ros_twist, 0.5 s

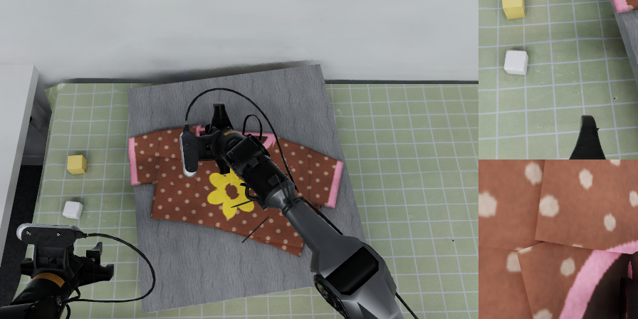R 509 99 133, 55 35 -76, 78 9 61, 12. L 232 302 217, 60 -3 -80, -4 -100 0, 44. Camera 91 23 1005, 38 1 -93, 3 -100 0

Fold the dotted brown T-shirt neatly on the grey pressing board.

right_twist: {linear: {x: 0.001, y: -0.001, z: -0.001}, angular: {x: -0.01, y: 0.00, z: -0.01}}
right_gripper: {position: 0.000}
left_twist: {linear: {x: 0.000, y: 0.000, z: 0.000}, angular: {x: 0.00, y: 0.00, z: 0.00}}
left_gripper: {position: 0.044}
